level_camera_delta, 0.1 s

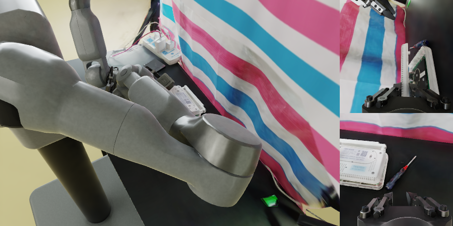R 29 755 583, 38 88 28, 60 0 -80, 29. L -13 800 739, 95 23 -23, -27 95 -15, 15. Camera 867, 0 77 64, 100 0 0

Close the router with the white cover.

R500500500500500500501 L500505500500500500485
